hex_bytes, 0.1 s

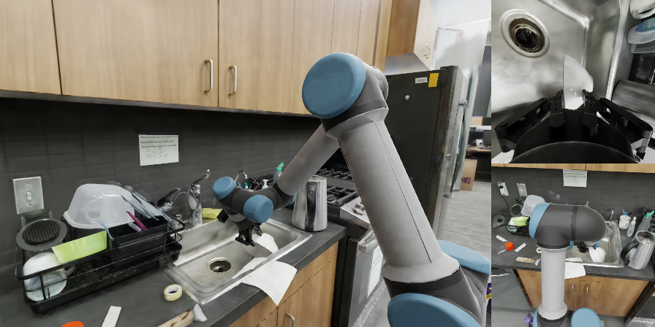R 46 429 849, 39 80 45, 51 -59 62, 39. Camera 579, 0 17 99, 100 -2 0

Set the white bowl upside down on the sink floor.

7FC8077BB83D8068068BC
